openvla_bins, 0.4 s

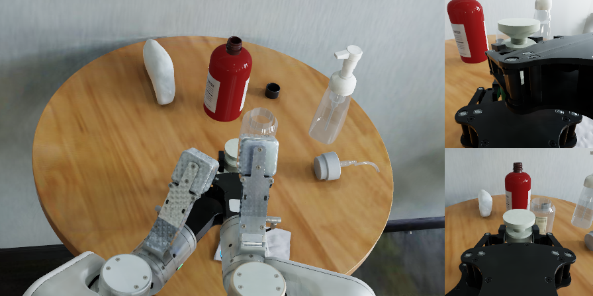R 19 22 840, -4 -59 80, 99 8 11, 34. L 8 55 876, 48 -44 76, 85 46 -27, 44. Camera 717, 13 -67 -73

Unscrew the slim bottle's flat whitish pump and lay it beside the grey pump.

128 128 128 129 120 118 0 128 128 128 128 128 128 0
